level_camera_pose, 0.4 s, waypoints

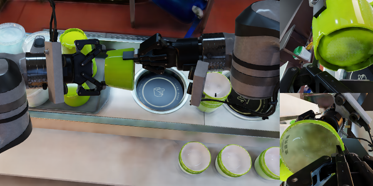R -28 459 351, -99 14 5, -14 -99 1, 4. L -68 531 374, 92 30 26, -3 71 -71, 84. Camera 961, 0 88 48, 100 0 0
R493615338401514505486401501004 L483633344592530526497571429084

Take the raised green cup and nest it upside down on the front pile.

R493615338401514505486401501036 L483633344592530526497571429045
